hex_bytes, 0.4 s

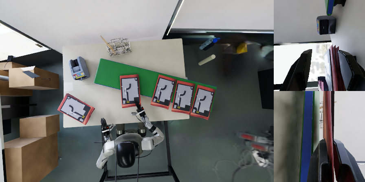R -3 1082 -33, -47 1 88, 0 -100 2, 7. L -289 1070 -184, -33 8 94, -1 100 -8, 40. Camera 1199, 0 100 6, 100 0 0

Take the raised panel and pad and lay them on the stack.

C0984B97F80BB4580FFFFA3A736816917D6D85283B
